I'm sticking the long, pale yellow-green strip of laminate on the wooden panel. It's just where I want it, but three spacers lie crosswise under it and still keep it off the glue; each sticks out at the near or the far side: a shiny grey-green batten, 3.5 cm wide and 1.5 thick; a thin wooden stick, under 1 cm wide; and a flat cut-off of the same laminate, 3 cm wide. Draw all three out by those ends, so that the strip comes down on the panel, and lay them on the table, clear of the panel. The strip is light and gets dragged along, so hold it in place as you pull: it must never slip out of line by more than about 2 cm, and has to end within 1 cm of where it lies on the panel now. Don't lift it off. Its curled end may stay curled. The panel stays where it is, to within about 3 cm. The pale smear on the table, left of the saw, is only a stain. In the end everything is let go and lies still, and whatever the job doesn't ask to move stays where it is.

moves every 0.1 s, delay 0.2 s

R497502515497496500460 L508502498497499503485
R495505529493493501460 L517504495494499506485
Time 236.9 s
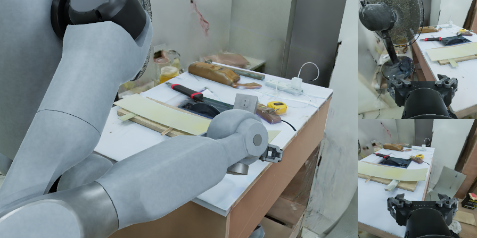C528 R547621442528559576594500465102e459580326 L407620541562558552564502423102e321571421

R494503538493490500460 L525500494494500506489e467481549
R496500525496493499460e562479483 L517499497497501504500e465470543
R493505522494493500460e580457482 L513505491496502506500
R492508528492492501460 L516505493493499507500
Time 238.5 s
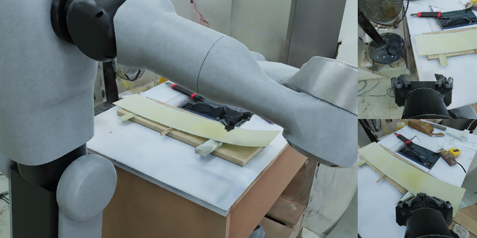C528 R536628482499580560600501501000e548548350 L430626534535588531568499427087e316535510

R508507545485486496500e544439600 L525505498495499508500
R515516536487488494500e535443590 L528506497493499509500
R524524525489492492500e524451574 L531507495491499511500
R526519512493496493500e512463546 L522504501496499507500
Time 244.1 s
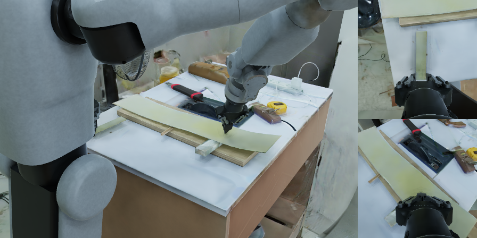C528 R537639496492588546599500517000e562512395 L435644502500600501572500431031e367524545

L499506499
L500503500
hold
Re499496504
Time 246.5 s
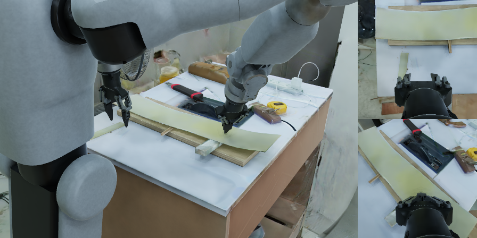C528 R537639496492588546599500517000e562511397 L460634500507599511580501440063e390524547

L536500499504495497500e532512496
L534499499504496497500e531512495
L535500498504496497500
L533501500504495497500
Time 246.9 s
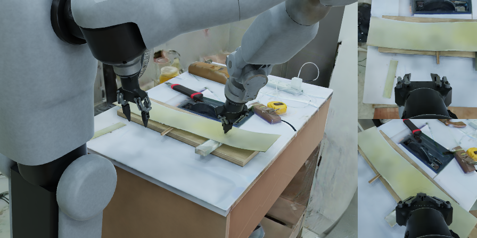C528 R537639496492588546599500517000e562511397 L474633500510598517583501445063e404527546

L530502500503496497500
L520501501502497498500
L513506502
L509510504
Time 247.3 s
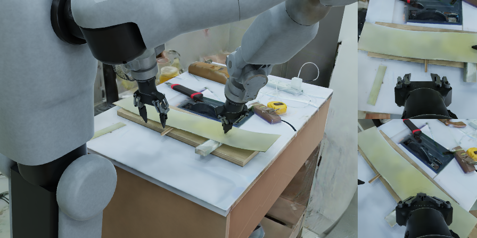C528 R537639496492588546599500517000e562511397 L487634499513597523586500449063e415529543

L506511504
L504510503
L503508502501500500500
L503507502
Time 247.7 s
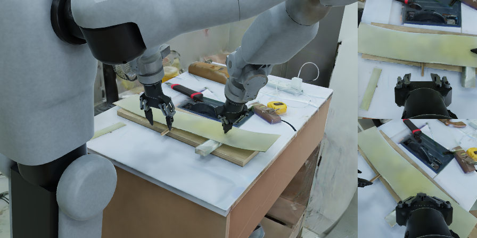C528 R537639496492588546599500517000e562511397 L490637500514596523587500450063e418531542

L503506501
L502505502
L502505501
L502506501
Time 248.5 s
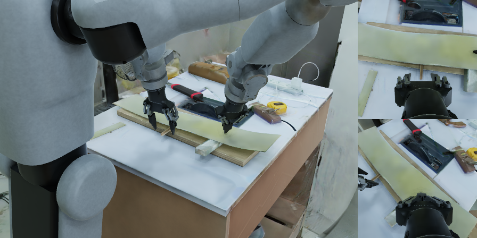C528 R537639496492588546599500517000e562511397 L493641501514596524587500450063e420533542

R500502498 L499504500500500500460
R501503496 L498508499500501500460
R501503496 L498506499500501500460
R501503497 L499502500500501500465
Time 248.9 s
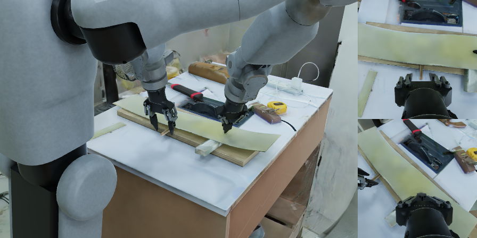C528 R537639496492588547599500517000e562511397 L493642501514596524587500450044e420534542

R501503497 L500500500500500500477
R501503497 L500500500500500500491
R501503497 L499500500500500500493
R501503497 L499500500500500500493
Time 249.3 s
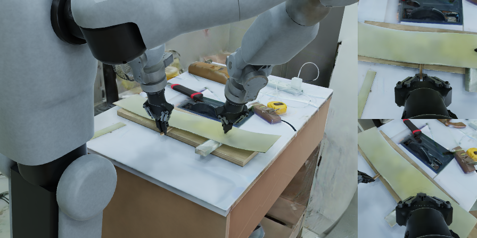C528 R537639496492588547599500517000e562511396 L492643501514596524586500449007e420534542

R501503497 L495500493500500500493
R501502497 L490500485
R501502497 L485500476500502501493
R501502497 L482500472
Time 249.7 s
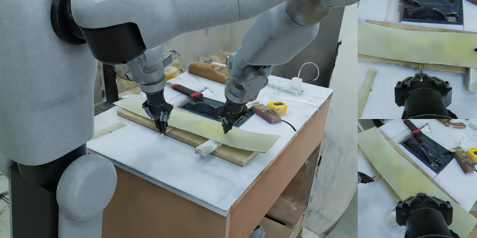C528 R537639496492588547599500517000e562511396 L491643500514596524587500450008e420534541

R501502498 L481500471500503500493
R500502498 L481501473500504500493
R500502498 L486501481499503500493
R500502498 L489500485499502500493
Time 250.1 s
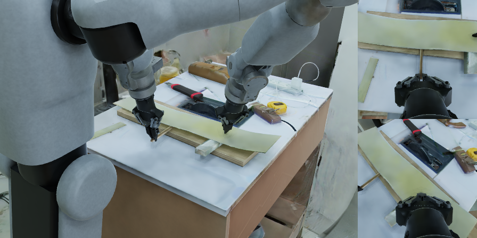C528 R537639496492588547599500517000e562511396 L485643490515596524585500448008e423535540

R500502498 L490500486500502500493
R500502498 L489501486
R500502498 L491500488500502501493
R500502498 L494500492
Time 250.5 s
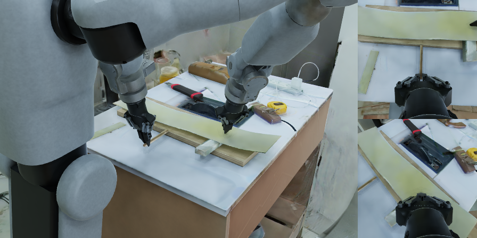C528 R537639496492588547599500517000e562511396 L480643484516596523584500445007e424536540

R500501499 L497502494
R500499500 L497504495
R500498501e499495505 L497504495
R500498501e499495506 L498502497
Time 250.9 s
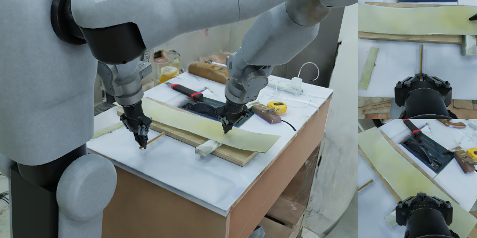C528 R537639496492588547599500517000e562511396 L478643481515596523583500444007e426536539

R500497502 L498503498
R499496502 L499505498
R499495502 L499506498
R499495503 L500504499
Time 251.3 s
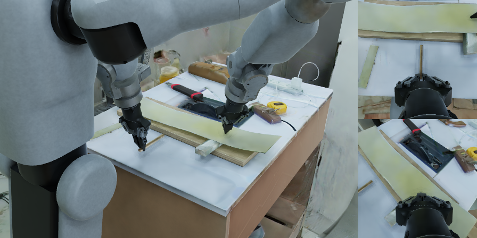C528 R537639496492588546599500517000e562510397 L478645480515596523583501444007e427537538

R499496504
R499496504
R499496504
R500496504
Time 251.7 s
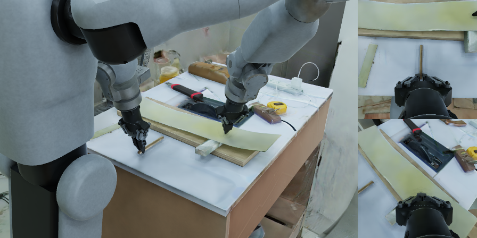C528 R537638495492589546599500517000e561510397 L477646480515596523583501444007e427538538

R500497504
R500497503
R500498502
hold
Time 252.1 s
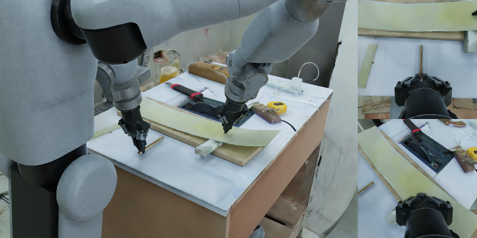C528 R537638496492588546599500517000e561509397 L477646480515596523583500444007e427538538

hold
hold
R500490500498504501540 L500499500500501500518
R500481499496508501540 L500499500500501500518
R498481499496509501540 L500497500500500500515
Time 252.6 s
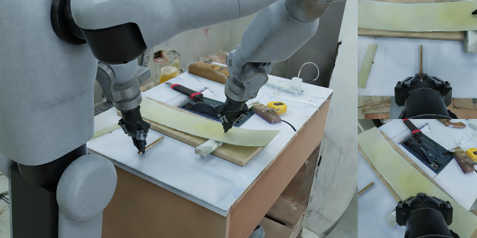C528 R537637496492589546599501515004e561509397 L477646479515596523583500444008e427538538

R495488496495509501540 L500496501500500500505
R494494494495508501540e496487508 L501482502501504499500
R494497495496506501539e495486511 L502468504501508498500
R497500494497504500524 L502469504501507497500
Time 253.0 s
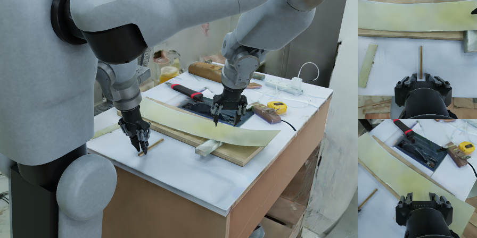C528 R536631495496591540600504501058e560506396 L477645480515596523582501443024e426537538

R496501492497505500512 L503480516501510497500
R494501491496508501500 L505486527502514497500
R494501494497505500500e496489511 L503490525502509498500
R495500495497504500500e495487512 L502495524501508498500
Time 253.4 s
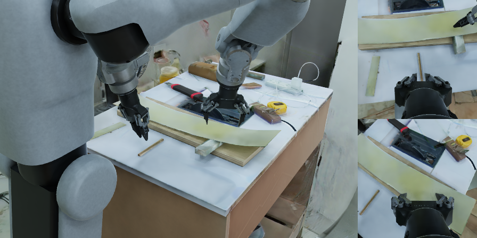C528 R534631492499593536600505492089e559502399 L479635484522595522573499431024e420529541

R496501491496506500500 L505497531502511497500
R496501493497505500500 L504498534502510498500
R494501493497505501500 L505497533502510498500
R495500494496506501500 L506497537502511497500
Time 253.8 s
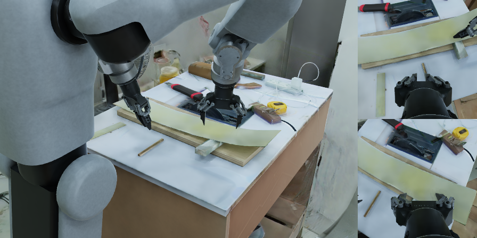C528 R532631490501595532598505483090e558499403 L481633495529594520561498421024e407523545

R495500494497505501500e495491510 L505498534502509498500
R495500495497505500500e495491510 L504498535502509498500
R495501491496506500500 L506497536502511497500
R495501493497505501500 L504497536502509498500
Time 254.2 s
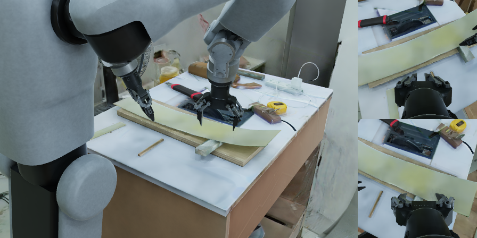C528 R530631487502596527597505474090e557497405 L483632508536592516547497412024e395518547

R495501493497505501500 L505497535502509498500
R495501494496506500500 L507497537502510497500
R494501494497506500500 L505498536502509498500
R493501493497506501500 L504503536502509498500
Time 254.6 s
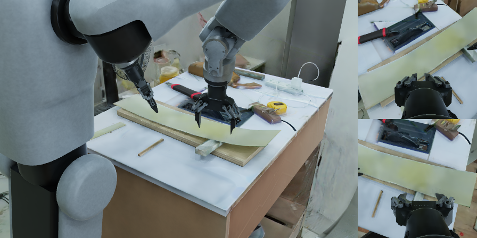C528 R528631484503597522594505465090e556496407 L486631520542590512531498405024e385516547

R492502490495508502500 L505507537502510497500
R495501494497505501500 L501507527502505499500e501491498
R496501495497504500500e504508500 L497517512e511495500
R495502492496507500500e505512499 L499522501
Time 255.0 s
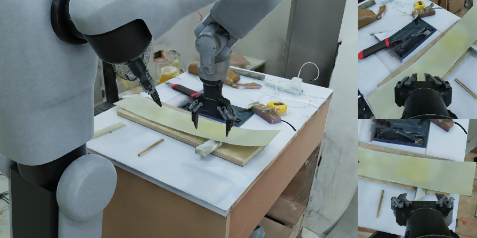C528 R526631481504599517590504456090e556496410 L488633534547588508517500402024e380516546

R494502495497505501500 L496520500
R494503495497505502500 L496509500
R495504493495508501500 L497503501
R496507493495508501500e507518501 L496504500
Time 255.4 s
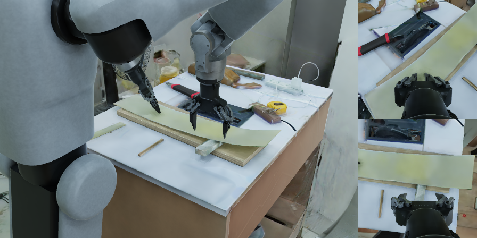C528 R524632479504599512586503449090e557499410 L487640535546588508517500401024e383516547

R495510494497506501500e510525497 L495504499e501496499
R496508496498504501500 L496503499e502495499
R498507498 L496502499
R500508500e507519495 L496503499
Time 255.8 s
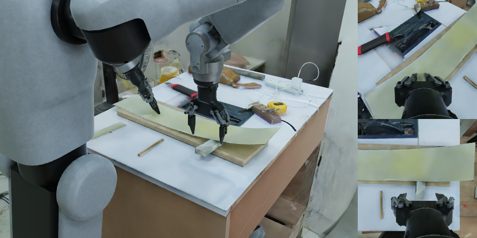C528 R522634476504600506580501440090e559504411 L487641535547588509517500402024e383516547

R499510499e508524491 L495503499
R498509498 L495503499
R500507499 L495503499
R501506499 L495504499
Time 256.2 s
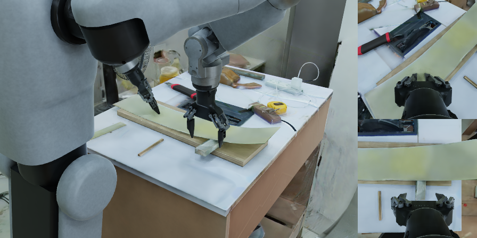C528 R522637476504600505580500440090e560510410 L487641535547588509517501401024e383515546

R500507499e505517492 L494504499
R500507499e506520491 L494504499
R499504499 L494504499
L495504499
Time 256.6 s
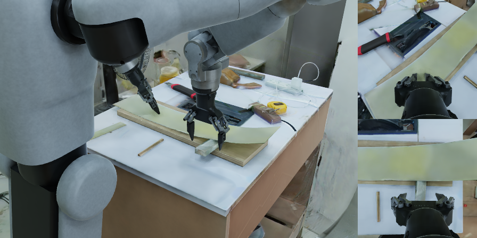C528 R522640476504600506580500440090e561514409 L487641535547588509517501401024e383515546

L495504499
R501501499 L495504499
R501501499 L495504499
L495504499
L495504499
L495504499
L495504499
L495504499
L495504499
L495504499
L495504499
R500504500500502500460 L495503499
R500507499500503500460 L496503499
